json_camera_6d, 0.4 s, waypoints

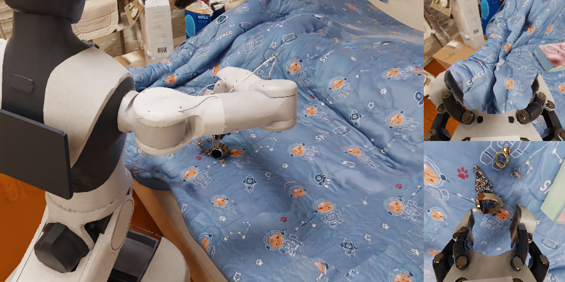R 26 -7 1450, -14 69 71, 36 -64 68, 66. L -376 -265 1516, 52 -37 77, 85 33 -41, 126. Camera 1041, 0 -74 -67
{"right": {"position": [0.026, -0.007, 1.450], "rotation": [-0.924, -0.348, 0.156, 0.356, -0.638, 0.683], "gripper": 0.066}, "left": {"position": [-0.376, -0.265, 1.516], "rotation": [0.103, -0.867, -0.487, 0.848, 0.332, -0.413], "gripper": 0.126}}

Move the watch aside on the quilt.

{"right": {"position": [0.027, 0.005, 1.453], "rotation": [-0.932, -0.328, 0.153, 0.338, -0.636, 0.694], "gripper": 0.067}, "left": {"position": [-0.376, -0.265, 1.516], "rotation": [0.103, -0.867, -0.487, 0.848, 0.332, -0.413], "gripper": 0.126}}
